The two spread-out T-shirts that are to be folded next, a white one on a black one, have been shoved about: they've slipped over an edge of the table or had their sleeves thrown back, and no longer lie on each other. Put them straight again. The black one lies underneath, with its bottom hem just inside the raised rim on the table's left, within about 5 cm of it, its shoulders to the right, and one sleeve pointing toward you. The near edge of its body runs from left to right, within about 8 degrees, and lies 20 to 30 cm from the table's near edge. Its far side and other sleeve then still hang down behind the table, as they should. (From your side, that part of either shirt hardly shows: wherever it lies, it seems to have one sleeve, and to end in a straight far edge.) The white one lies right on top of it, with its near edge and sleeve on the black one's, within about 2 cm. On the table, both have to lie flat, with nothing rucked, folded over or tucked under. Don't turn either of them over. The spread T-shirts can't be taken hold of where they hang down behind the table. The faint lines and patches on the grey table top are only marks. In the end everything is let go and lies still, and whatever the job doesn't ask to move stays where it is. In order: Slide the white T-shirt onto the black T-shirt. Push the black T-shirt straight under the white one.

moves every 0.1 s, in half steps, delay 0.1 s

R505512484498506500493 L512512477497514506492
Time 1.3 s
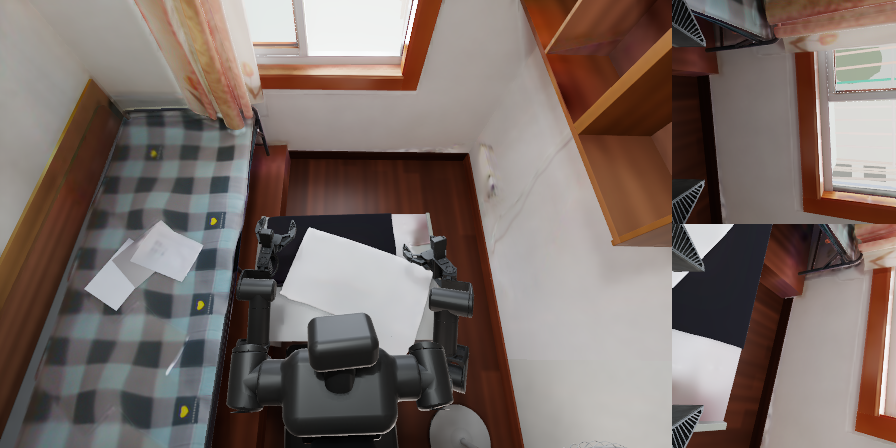C567 R581786357476557579596501528108e585779233 L445788384514528595599503485108e429783238

R507524467494510501492 L524524454493528511492
R508532457492512501487 L525532442491532513486
R511530459492514501489 L527532441491532513490e421474469
R508530457492514501485 L527530443491532515486e422470475
R508528457494512501489 L525532444491534515490
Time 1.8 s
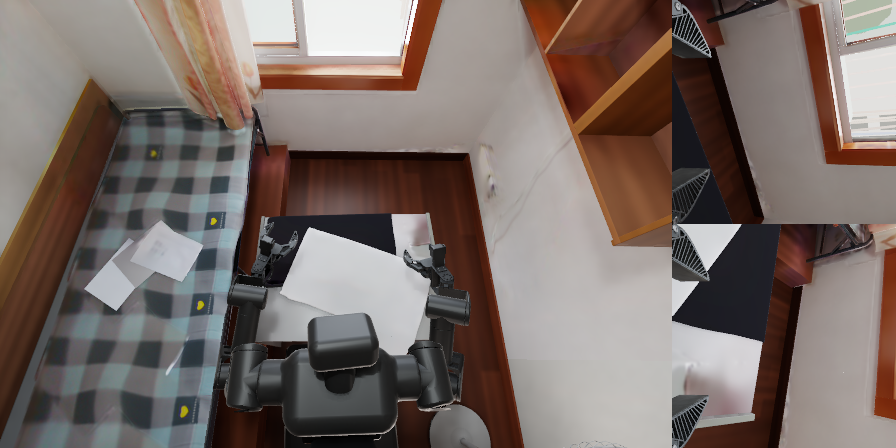C567 R583792349484562577598502518093e581780228 L452794372534536587591511460092e417779233

R508530457492512501486 L529530441491534513486
R510532457492514501490e485498463 L527532441491532515490
R509528459492514501486e485498463 L529530441491532515487
R512530455492512499490 L527530441491534513490
R508528457494512501486 L527530443491534513486
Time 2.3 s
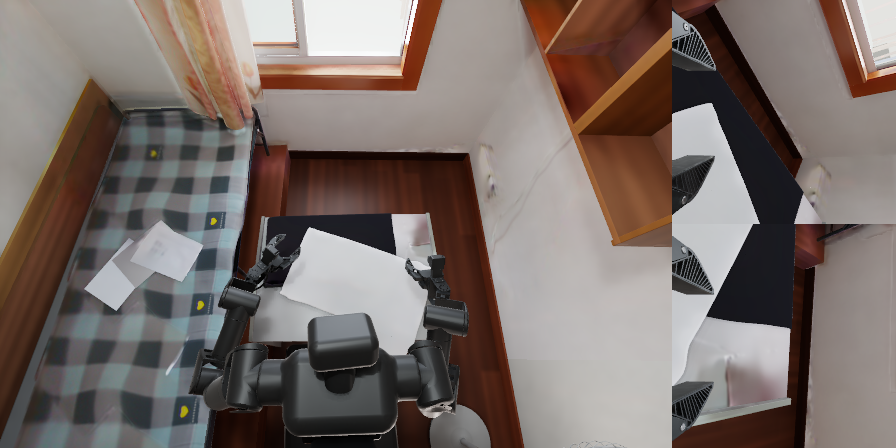C567 R585800338492566574600503507074e576780219 L460801357554547570572516433074e403771230

R510530457492514501490 L525534444491532515490
R508530457492514501486 L525532442491532515487
R508530457492512501490 L525532442491532513491
R506530457492512501486e483490463 L525530444493532513486
R510530457492514499490 L525530446493534515490
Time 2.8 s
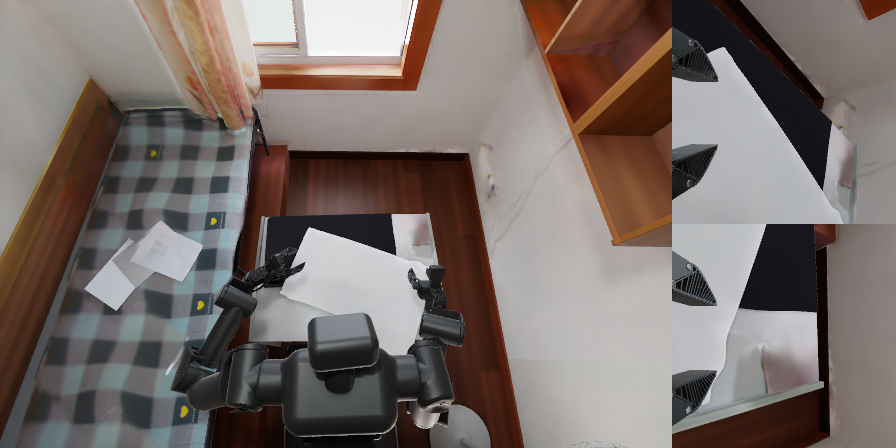C567 R587807328501571570600504495057e569779211 L467809342565559548548518414056e394764232

R512530455492512499485 L525528446491534515486
R508530457494512501489 L525528446491532513490
R510530457494514501486 L525528446493532513486
R508530455492514501490 L525530444493534513490
R514532453492512501490 L527528443493532513490
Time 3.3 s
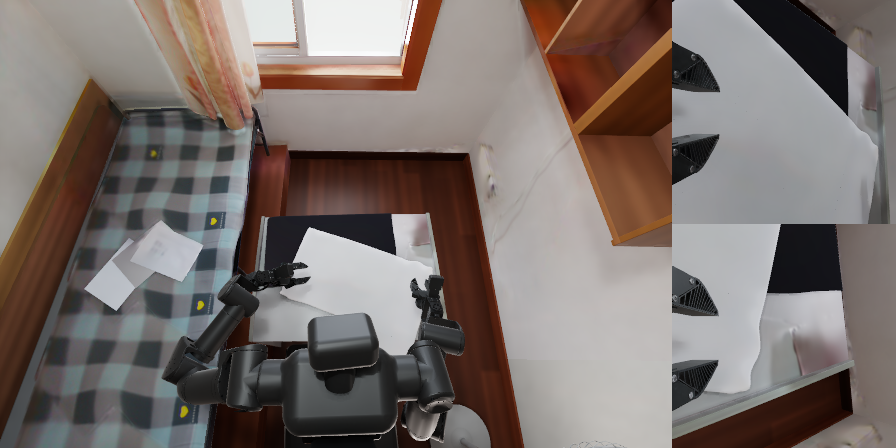C567 R590815317509575565598503482037e565776202 L474817325568571520514514402035e390759238

R514532453492512501493 L527530443491532513494
R511526465492508499500 L519518464495520508500
R509524467494508501500 L517518466497518508500
R509530459494510501500e507474461 L522524448495524510500
R511530459494508499500 L522518456495520506500
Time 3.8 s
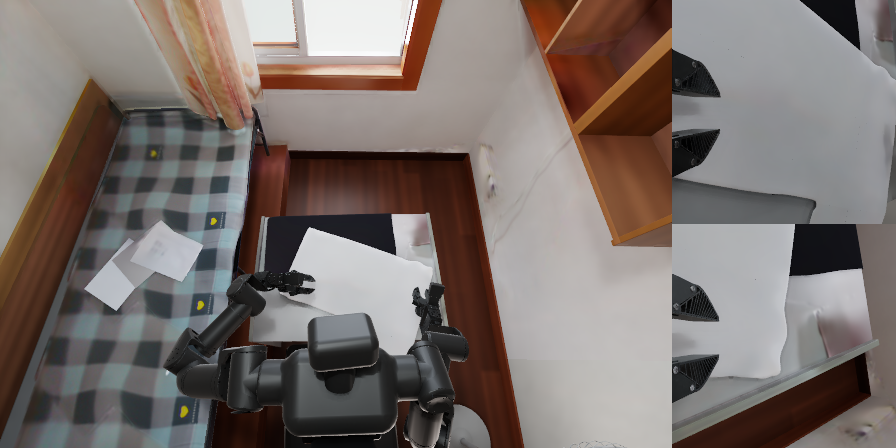C567 R592821308514578560597502474032e565771194 L480824312564577502492509401031e390759242

R511528461494508499500 L523518458497520506500
R509528461494508501500 L522522456497522508500
R505528461494508503500 L524520456495522506500
R504518476496506500500 L516510477496512504500
R502516480496504500500e523484486 L513510483498508504500
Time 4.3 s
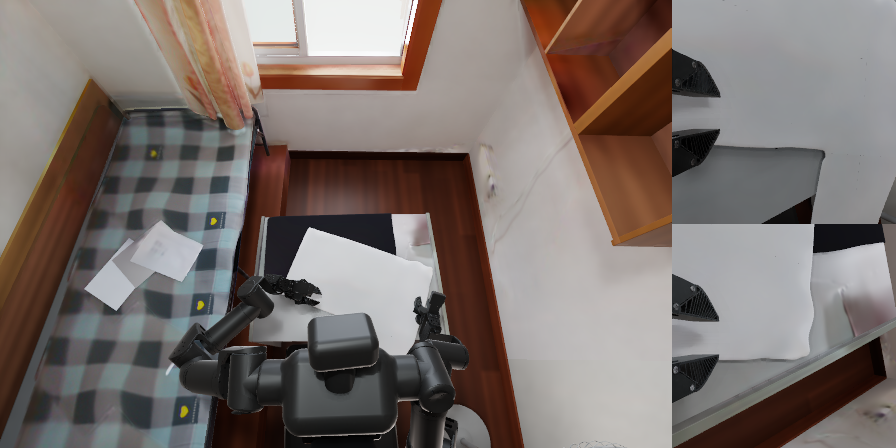C567 R594826301518580557595501468032e566766187 L484828303558581490477504403031e392761245

R500514482496504500500e529482483 L512510479498510504500
R506516477 L514508477498512502500
R503512484496502500500 L511506483498510502500
R503512486 L509506487498506502500
R503510490498504500500e531482487 L507506489498506502500
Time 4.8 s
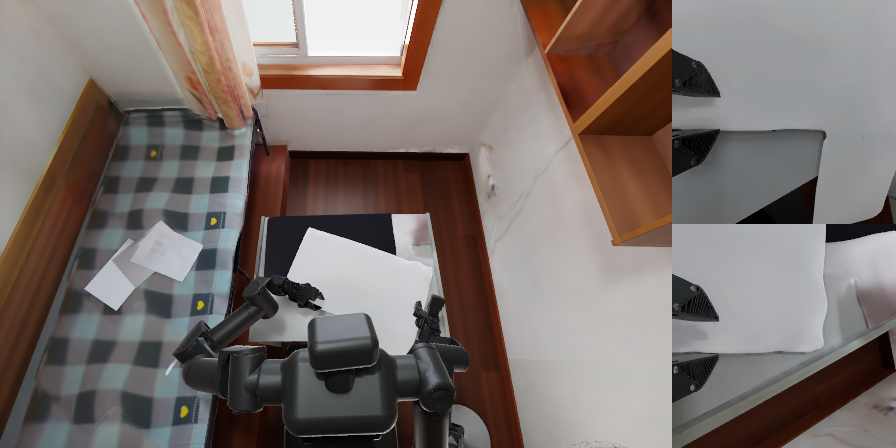C567 R594828298519581555594501466032e570763184 L486830298555582484469502405031e393762247

R503510488e539476485 L507506487498506502500
R505512484 L507506489498506502500
R501510486496502500500 L507506489
R499506492 L504504496
Re520490496
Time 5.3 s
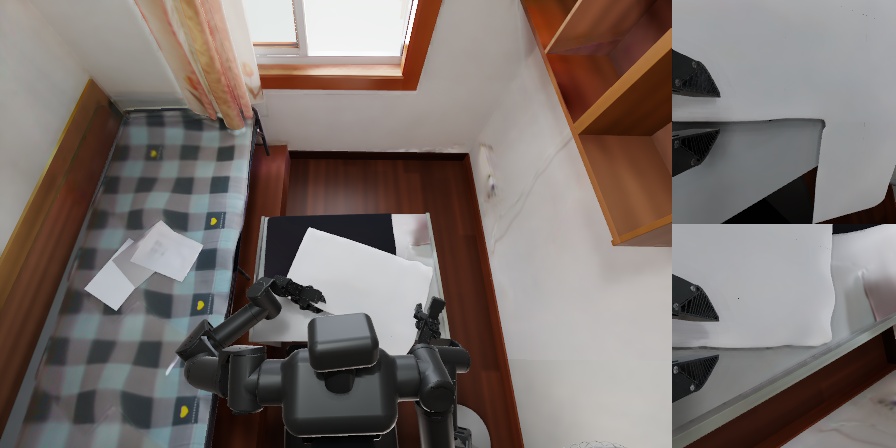C567 R595830296520582553593500464032e574761183 L487831296554582481466500406031e394763248

Re522488494
R502504496
hold
hold
hold
